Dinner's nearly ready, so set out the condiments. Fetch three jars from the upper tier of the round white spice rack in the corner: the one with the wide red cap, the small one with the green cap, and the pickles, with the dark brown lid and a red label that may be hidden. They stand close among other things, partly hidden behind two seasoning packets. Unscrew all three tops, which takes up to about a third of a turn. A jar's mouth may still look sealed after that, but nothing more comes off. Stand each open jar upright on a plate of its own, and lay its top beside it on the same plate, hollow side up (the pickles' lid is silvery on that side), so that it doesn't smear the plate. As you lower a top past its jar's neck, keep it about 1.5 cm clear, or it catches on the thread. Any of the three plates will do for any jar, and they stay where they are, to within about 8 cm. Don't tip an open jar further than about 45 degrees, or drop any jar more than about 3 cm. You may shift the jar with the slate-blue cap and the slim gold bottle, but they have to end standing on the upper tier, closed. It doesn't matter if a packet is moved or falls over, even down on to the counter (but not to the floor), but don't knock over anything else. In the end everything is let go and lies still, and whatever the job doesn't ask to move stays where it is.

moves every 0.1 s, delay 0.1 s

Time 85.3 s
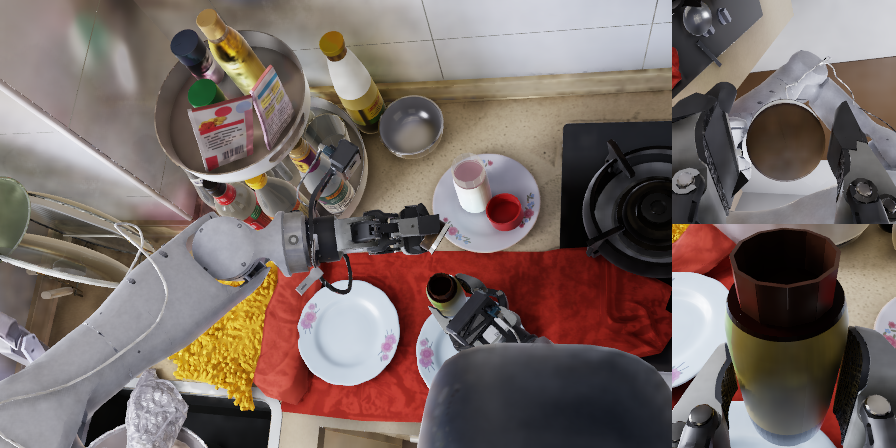C564 R465757315429518569570502571054e585732256 L471702323598520509521405477044e371654256

R498497500 L496496501494497494490
R498497500500499501490 L496494501492497493490
R498498501 L496495501492497493490
R498498501 L497495501493497494490
R498498501 L497496500493497495490
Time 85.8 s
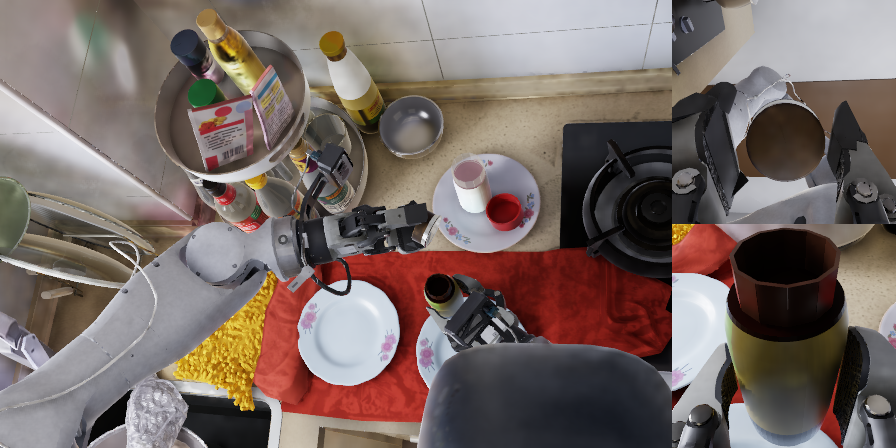C564 R464757315429518568569502572054e584732257 L469699324599509513511401491044e369657254

R498498500 L497496500494498495490
R499498500 L497495500495498495490
R499498500 L498498500496499497490
R499499500 L499498500497499497490
R499499500 L498497500496498497490
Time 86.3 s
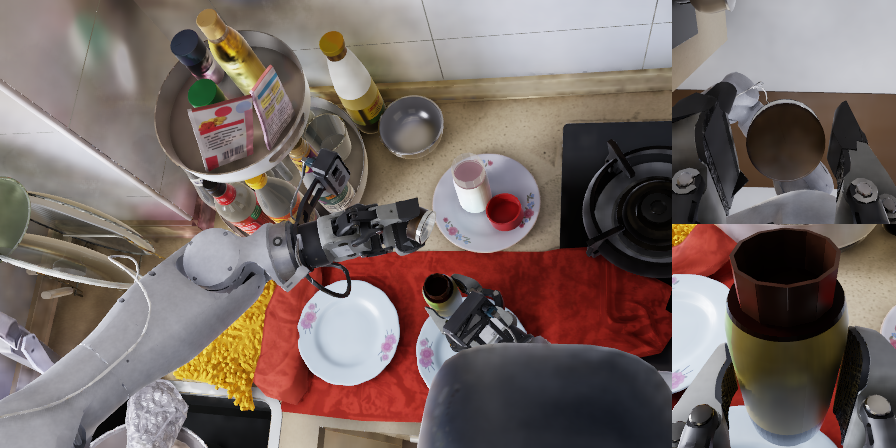C564 R464757315429517568569502572054e584732257 L468697325599503517503400501044e367660252

R499499500 L498497500495498496490
R499500500 L498496501496498496490
R499500500 L498497500496499496490
R499501500 L498497500496499496490
R498501500500499500490 L498497500496498497490
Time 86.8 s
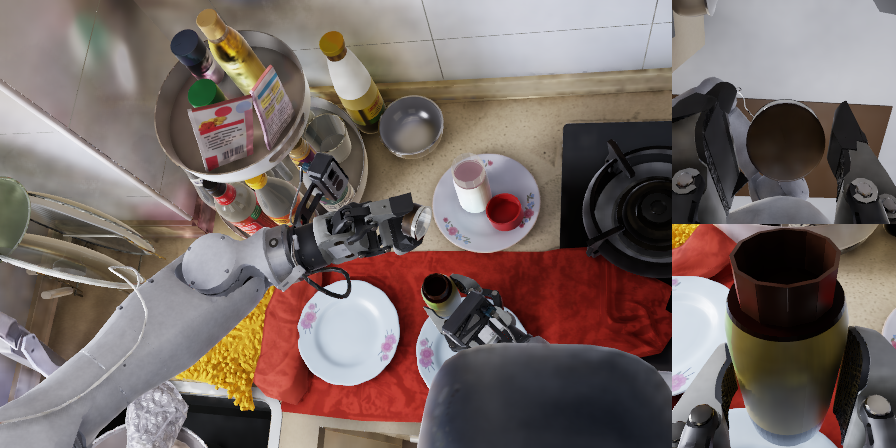C564 R463757315429517568569502572054e584732257 L467696325598498520496400509044e366662251

L499497500496498497490
L498495500496498496490
R499499500 L498496500496499496490
R498499500 L499497500497499497490
hold
